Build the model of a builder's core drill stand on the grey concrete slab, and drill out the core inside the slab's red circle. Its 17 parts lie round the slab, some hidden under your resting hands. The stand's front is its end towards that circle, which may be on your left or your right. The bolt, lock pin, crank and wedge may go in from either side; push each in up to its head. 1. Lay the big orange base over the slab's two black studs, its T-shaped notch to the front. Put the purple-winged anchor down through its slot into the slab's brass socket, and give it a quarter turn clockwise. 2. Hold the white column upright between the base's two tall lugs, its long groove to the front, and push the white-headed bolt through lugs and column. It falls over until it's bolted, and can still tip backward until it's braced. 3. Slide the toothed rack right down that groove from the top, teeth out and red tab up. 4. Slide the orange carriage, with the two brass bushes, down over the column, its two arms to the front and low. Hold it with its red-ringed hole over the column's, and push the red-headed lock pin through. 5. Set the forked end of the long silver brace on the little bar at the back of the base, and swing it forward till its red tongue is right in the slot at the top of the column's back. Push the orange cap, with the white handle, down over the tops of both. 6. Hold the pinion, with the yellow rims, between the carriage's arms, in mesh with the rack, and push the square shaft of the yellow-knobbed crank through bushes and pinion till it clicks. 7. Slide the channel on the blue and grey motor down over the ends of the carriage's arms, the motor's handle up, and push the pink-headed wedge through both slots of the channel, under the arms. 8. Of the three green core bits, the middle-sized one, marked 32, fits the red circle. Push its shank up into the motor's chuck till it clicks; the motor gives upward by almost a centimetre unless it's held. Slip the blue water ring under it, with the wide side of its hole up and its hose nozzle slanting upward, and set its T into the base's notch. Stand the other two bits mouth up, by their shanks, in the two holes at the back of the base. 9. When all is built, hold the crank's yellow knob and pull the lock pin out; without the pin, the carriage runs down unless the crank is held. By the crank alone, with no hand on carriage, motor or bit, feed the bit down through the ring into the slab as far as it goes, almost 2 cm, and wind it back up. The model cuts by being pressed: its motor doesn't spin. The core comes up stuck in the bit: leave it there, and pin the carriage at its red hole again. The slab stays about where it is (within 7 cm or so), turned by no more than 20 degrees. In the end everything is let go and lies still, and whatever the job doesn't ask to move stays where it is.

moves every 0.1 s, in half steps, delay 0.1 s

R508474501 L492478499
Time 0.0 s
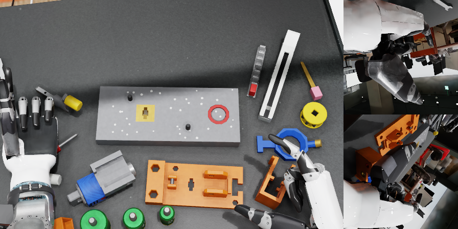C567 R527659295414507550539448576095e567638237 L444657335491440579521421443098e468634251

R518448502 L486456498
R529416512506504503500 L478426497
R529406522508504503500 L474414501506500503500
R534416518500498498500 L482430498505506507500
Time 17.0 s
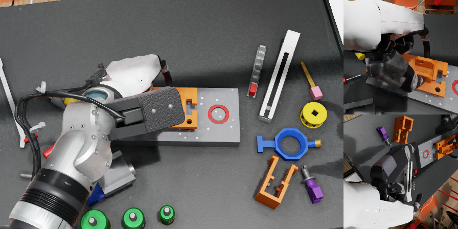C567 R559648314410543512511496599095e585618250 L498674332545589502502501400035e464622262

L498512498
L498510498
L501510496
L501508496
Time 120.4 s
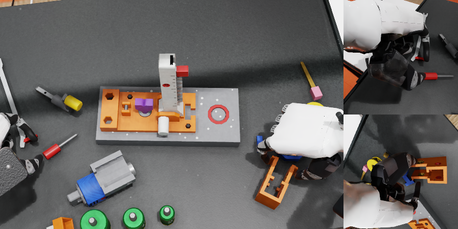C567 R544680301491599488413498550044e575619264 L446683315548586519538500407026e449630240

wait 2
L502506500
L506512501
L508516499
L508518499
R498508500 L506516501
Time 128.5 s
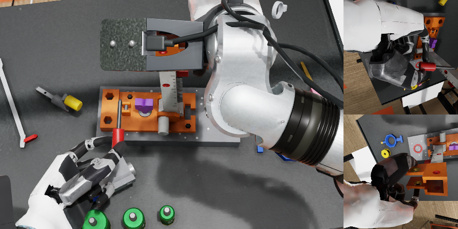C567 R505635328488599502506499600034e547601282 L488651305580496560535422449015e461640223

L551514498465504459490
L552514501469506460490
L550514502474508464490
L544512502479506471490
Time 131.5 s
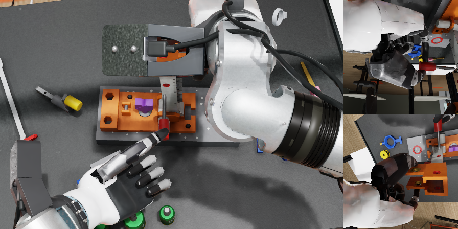C567 R505637328487599502506499600034e548601282 L502654309578481560497404473015e467641234

R500502502504500501490
R502506502
R500506500
hold
R500502500
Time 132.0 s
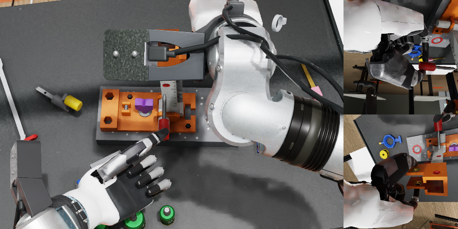C567 R505638328487599503506497600034e548602282 L502654309578481560497404473015e467641234

hold
R500504500
hold
R498504500
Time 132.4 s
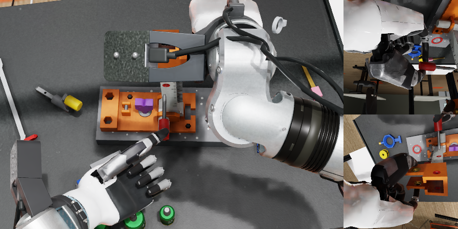C567 R505638328487599503506497600034e548602282 L502654309578481560497404473015e467641234

R498506502
R498504500
R500502502
hold
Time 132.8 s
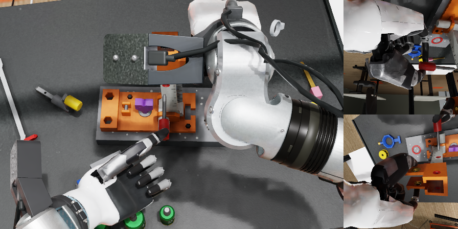C567 R505639328487599503506497600034e548603282 L502654309578481560497404473015e467641234

hold
hold
hold
hold
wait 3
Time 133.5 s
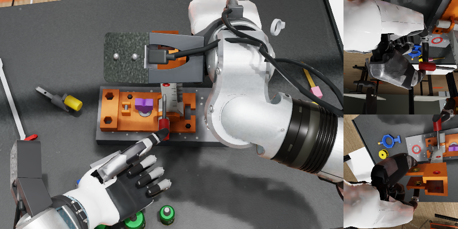C567 R505639328487599504506497600034e548603282 L502654309578481560497404473015e467641234

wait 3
R502516500
R502532500
R500544500
R500542502
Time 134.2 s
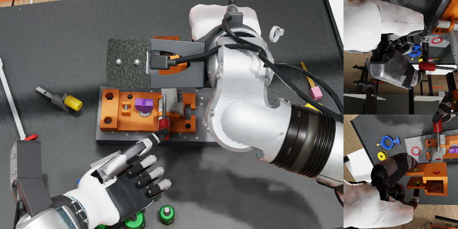C567 R505645327487599503506498600034e548607281 L502654309578481560497404473015e467641234

R501540504
R501540504
R500538502
R500534502
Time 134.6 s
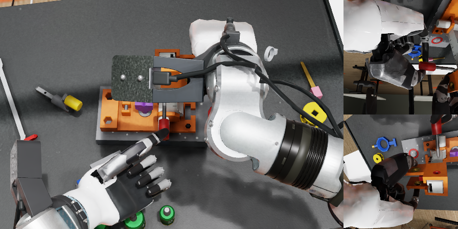C567 R505652328487599503507498600034e548611279 L502654309578481560497404473015e467641234

R500526502502498498490
R500514502
R498512500
R498514500
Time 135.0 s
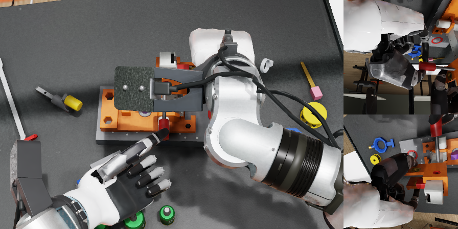C567 R506656328487599504506497600034e548614278 L502654309578481560497404473015e467641234

R498518500
R498516500
R498516500
R498512500
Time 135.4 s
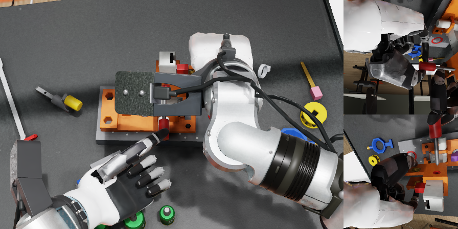C567 R506659328487599504506497600034e548616277 L502654309578481560497404473015e467641234

R498506500
hold
hold
hold
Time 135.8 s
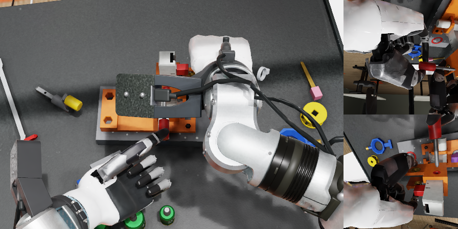C567 R506660328487599503506497600034e547616277 L502654309578481560497404473015e467641234

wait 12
L499500504498500498491
L501502508495500495491
L500502512493500493491
L500502514493500493491
L501500510
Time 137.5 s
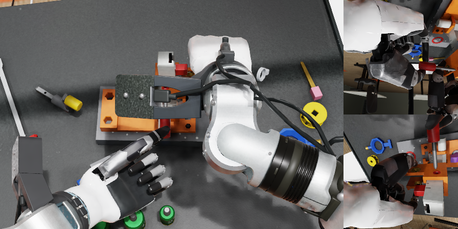C567 R505660328487599504506497600034e547616277 L503654310577481560494403477014e467641236

L499500506
hold
L498498502
L498498502
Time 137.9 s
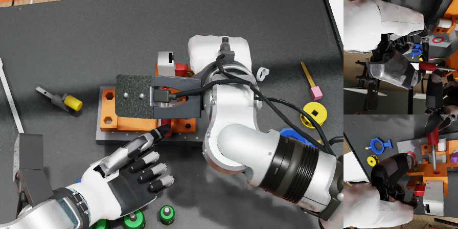C567 R505660328487599504506497600034e547616277 L503654311577481560493403478014e467641237

L498498502
L498498502
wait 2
L498498504
L497498506
L495498505
L495500505500498500491
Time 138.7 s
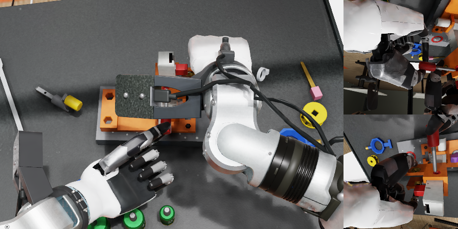C567 R505660328487599504506497600034e547616277 L503654311577481560493403478014e467640237

L496500503
L497500506
L497500506
L497500506
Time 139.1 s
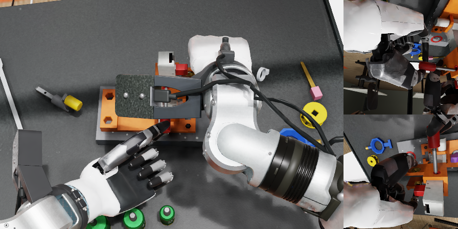C567 R505660328487599504506497600034e547616277 L503654312577480560493403477014e466640238

L497502506
L497502508
L497502510
L497502512
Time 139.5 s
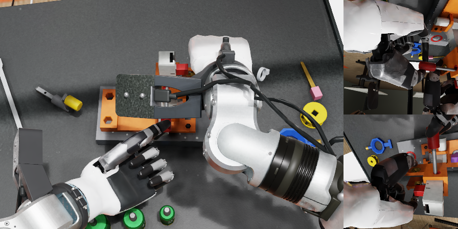C567 R506660328487599504506497600034e547616277 L503654312578480560492403478014e466640238

L494500513
L494500517
L494498519
L493496521502494500491
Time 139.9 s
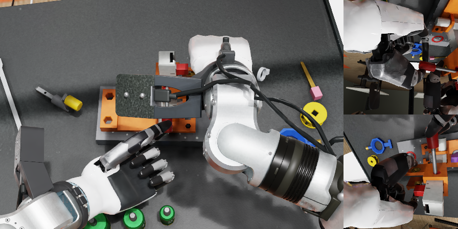C567 R506660328487599504506497600034e547616277 L504655312579481559492403479014e466640239

L492494519504494501491
L492492519504492501491
L492490519504492501491
L492490517504492501491
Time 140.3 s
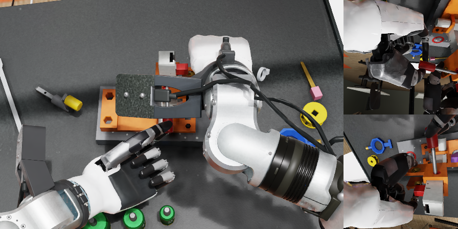C567 R506660328487599504506497600034e547616277 L504655312579481559492402479014e466640240

L490490517504492501491
L490488517504492501492
L490490517504494501492
L490490517504494501492
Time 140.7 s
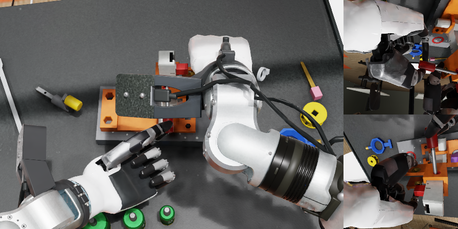C567 R506659328487599504506497600034e547616277 L504655312579482559493402479014e466640240

L492490517504494499492
L492490517504492499492
L492490515504492499492
L490490515504492501492
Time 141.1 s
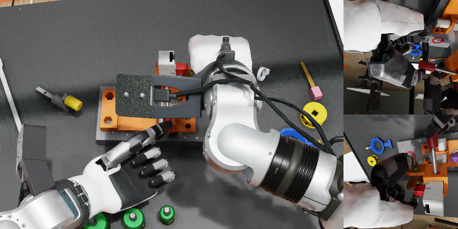C567 R506659328487599504506497600034e547616277 L504655312579481559493402479014e466639240

L490488515504494501492
L492488515504494501492
L492490515504494499492
L492488515504494499492
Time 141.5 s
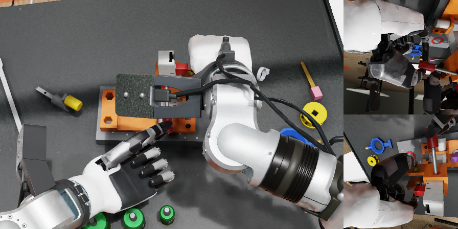C567 R505659328487599504506497600034e547616277 L504656312579482559493402479014e466640240

L492488515504494499492
L493490511502494498492
L495492505502496498492
L496494501
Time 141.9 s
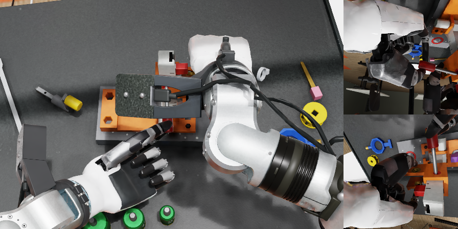C567 R505659328487599504506497600034e547616277 L504656312579482559493402479014e466640239

L498496498502500498492
L501498494
L505502491500504500492
L503500490490506499492
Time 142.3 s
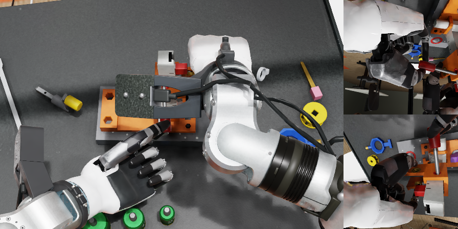C567 R505659328487599504506497600034e547616277 L503655312578481560493403478013e466639240

L503498490482508498492
L501496490476510495492
L495496491477508493492
L495498495479508493492
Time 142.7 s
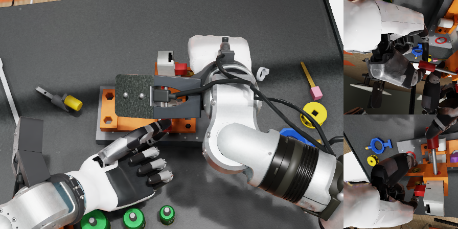C567 R505659328487599504506497600034e547616277 L503654312580487558491401489013e466638243

L497500496487506494492
L497500494495504495492e526496521
L499498490e513500506
L501498492
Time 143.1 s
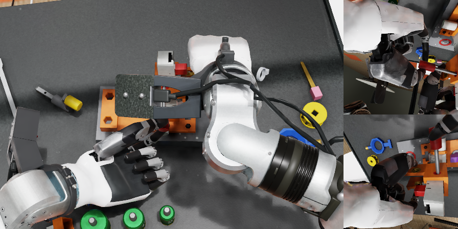C567 R505659328487599504506497600034e547616277 L503654312581488558489401495013e468637247

L501500494
L505496495
L505496495
L504496497
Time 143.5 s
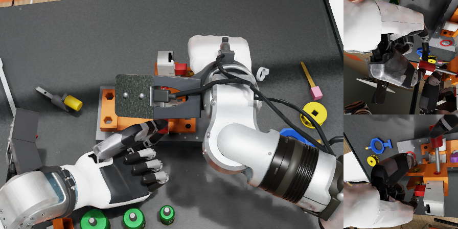C567 R505659328487599504506497600034e547616277 L502655311581490557490401496013e469637247

L502494498
L502492500
L502492500
L502494500
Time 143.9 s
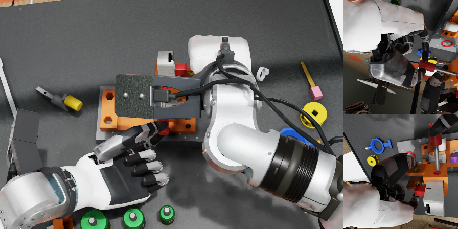C567 R505659328487599504506497600034e547616277 L502655311582490557490401496013e469637247

L502492500
L502492500
L502490502499500496492
L501490506499502494492
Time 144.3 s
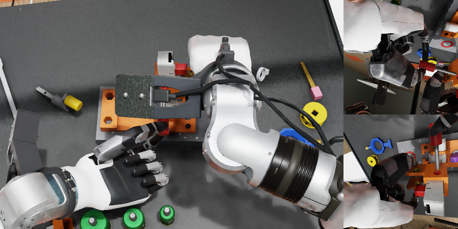C567 R505659328487599504506497600034e547616277 L502655311582490557490401496013e469637248

L501490506
L500492502
L500494500
L500492500
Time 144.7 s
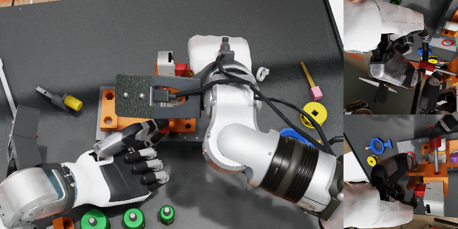C567 R505659328487599504506497600034e547616277 L503654311582489556489401498013e469636249

L500492502
L502492502
L502492500
L502492500
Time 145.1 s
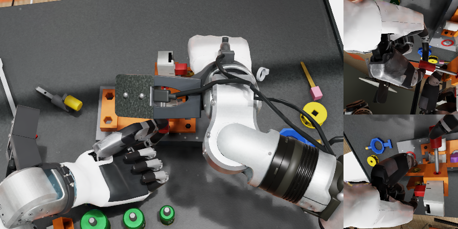C567 R505659328487599504506497600034e547616277 L502654311582489556489401497013e469636249

L502492500
L502492500
L502490502
L502490502
